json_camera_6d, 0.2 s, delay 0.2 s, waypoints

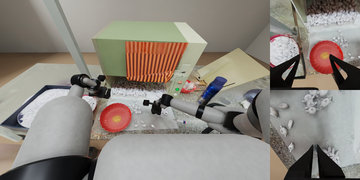R 148 182 727, -19 63 76, 31 -69 65, 11. L -222 35 636, 7 33 94, 99 12 -12, 89. Base. Camera 699, 0 -70 -72
{"right": {"position": [0.148, 0.182, 0.727], "rotation": [-0.933, -0.354, 0.063, 0.307, -0.695, 0.651], "gripper": 0.011}, "left": {"position": [-0.222, 0.035, 0.636], "rotation": [0.154, -0.937, 0.314, 0.985, 0.122, -0.119], "gripper": 0.089}, "base": [0.000, 0.000, 0.000]}

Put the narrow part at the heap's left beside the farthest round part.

{"right": {"position": [0.129, 0.214, 0.704], "rotation": [-0.939, -0.341, 0.041, 0.281, -0.695, 0.662], "gripper": 0.004}, "left": {"position": [-0.222, 0.035, 0.636], "rotation": [0.159, -0.941, 0.300, 0.984, 0.126, -0.127], "gripper": 0.089}, "base": [0.000, 0.000, -0.001]}
